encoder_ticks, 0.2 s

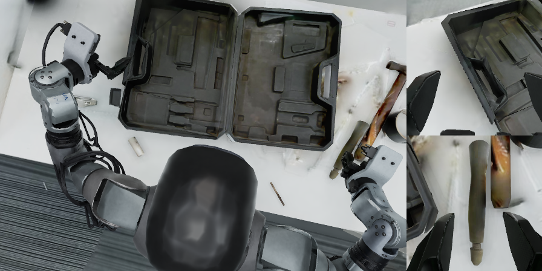R joints 5 -45 -46 -26 92 81 -30, 206 -317 78, 60 -10 -79, -25 -97 -7, 43. L joints -23 55 37 -26 -6 82 -67, 286 286 163, 75 -30 -59, -36 -93 2, 82. Camera 95 22 797, 10 3 -99, 27 -96 -1
2108,1533,1519,1749,3096,2972,1711,43,1791,2673,2470,1758,1977,2977,1280,82

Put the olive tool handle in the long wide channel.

2113,1559,1544,1734,3044,2951,1735,42,1791,2673,2470,1758,1977,2977,1280,82
